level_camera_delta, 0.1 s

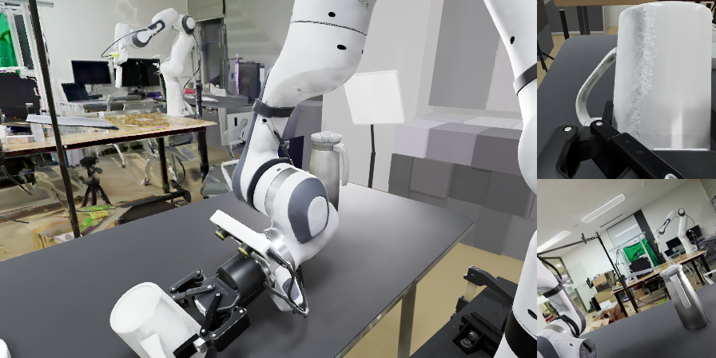R -146 362 378, -74 27 -62, -64 1 77, 80. Camera 420, 0 32 95, 100 0 0

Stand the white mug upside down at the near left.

R481494510496505506460
